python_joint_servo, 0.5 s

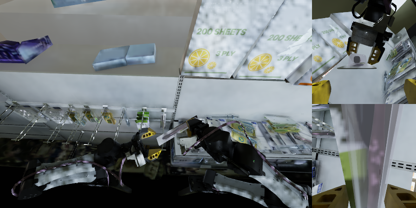R joints 63 48 73 -54 32 -72, 181 -147 377, 80 42 -43, 39 17 90, 35. L joints -67 48 31 31 11 45, 100 -2 369, 20 -95 23, -62 -30 -72, 76. Camera -99 -8 882, 62 2 -79, 5 -100 1
right.servo_j([1.103, 0.839, 1.266, -0.951, 0.554, -1.251])
right.gripper.move(0.035)
left.servo_j([-1.166, 0.838, 0.538, 0.543, 0.199, 0.788])
left.gripper.move(0.076)

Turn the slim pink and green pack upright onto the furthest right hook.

right.gripper.move(0.000)
left.servo_j([-1.186, 0.938, 0.631, 0.579, 0.174, 0.798])
left.gripper.move(0.075)
